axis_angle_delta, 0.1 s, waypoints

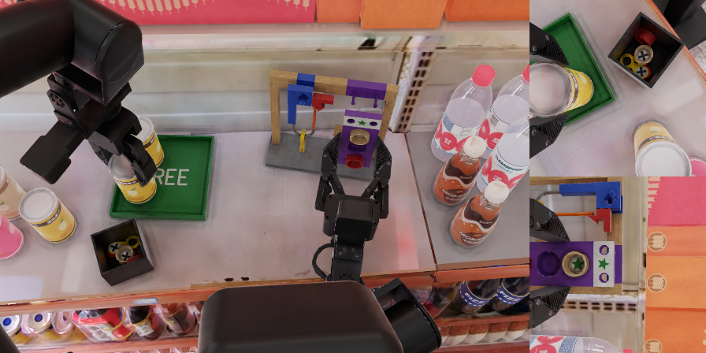R 468 -118 126, 99 -15 1, -15 -99 1, 56. L 441 261 85, 0 1 -100, 51 86 1, 60. Camera 1 -2 852, 49 4 -87, 2 -100 -4

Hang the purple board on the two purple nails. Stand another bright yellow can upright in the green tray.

right position: 1.5 -0.2 0.8; rotation: 0.96 -0.03 0.26 0.1; gripper: 4.4
left position: -0.2 0.0 -1.4; rotation: -0.18 0.75 0.64 0.8; gripper: 4.5
